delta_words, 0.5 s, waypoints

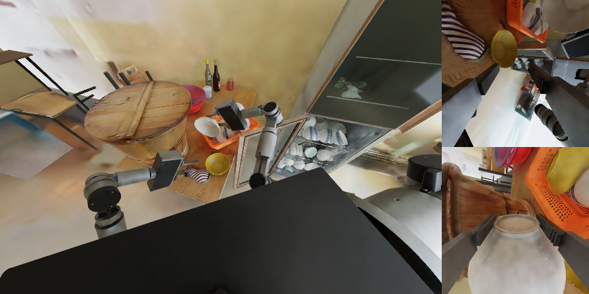R -57 447 507, -79 51 35, 52 85 -6, 64. L -129 498 267, 63 61 48, 48 -79 38, 44. Base. Head -16 54. Camera 701, -1 80 60, 100 1 0

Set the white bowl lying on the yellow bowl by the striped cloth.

R right 12 down 29 near 71 tipnear 25 cw 13 tipleft 19 close 41 L right 0 tipaway 0 open 1 B500500500 E500499
